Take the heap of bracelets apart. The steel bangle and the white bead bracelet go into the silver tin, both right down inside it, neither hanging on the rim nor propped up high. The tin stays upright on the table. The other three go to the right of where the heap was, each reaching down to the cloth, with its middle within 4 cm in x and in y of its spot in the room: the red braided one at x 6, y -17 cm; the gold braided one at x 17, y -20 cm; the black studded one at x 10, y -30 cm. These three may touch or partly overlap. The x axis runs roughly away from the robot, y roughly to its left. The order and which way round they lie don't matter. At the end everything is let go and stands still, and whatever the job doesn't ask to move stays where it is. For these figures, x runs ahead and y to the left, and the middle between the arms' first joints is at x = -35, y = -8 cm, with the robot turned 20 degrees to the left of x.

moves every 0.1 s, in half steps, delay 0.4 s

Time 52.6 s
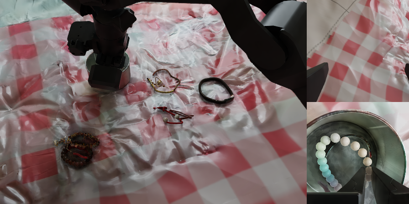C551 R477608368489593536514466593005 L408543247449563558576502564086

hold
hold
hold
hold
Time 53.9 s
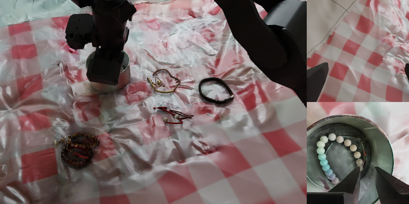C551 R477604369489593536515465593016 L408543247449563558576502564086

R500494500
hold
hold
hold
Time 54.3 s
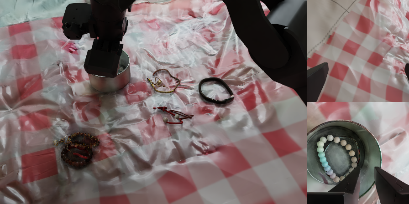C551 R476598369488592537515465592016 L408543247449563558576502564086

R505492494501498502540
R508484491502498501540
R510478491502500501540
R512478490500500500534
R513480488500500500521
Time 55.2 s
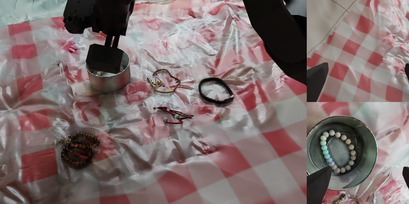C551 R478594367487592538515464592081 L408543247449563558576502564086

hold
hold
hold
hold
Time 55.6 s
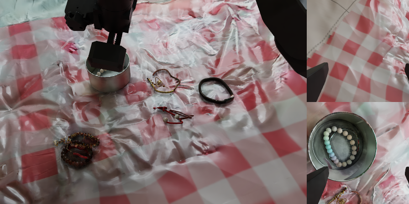C551 R480591365487592538515464592086 L408543247449563558576502564086

hold
hold
hold
hold
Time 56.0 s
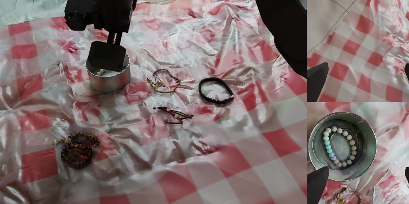C551 R480591366487592538515464592086 L408543247449563558576502564086

hold
hold
hold
hold
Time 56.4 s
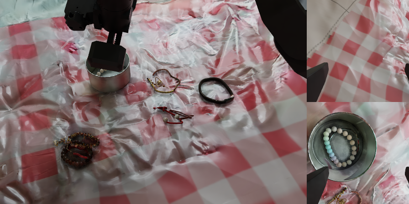C551 R480591366487592538515464592086 L408543247449563558576502564086

hold
hold
hold
hold
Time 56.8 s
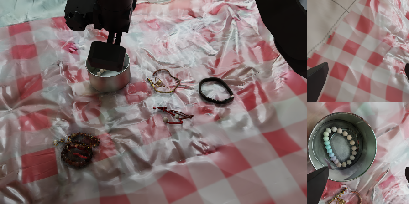C551 R480591366487592538515464592086 L408543247449563558576502564086

done
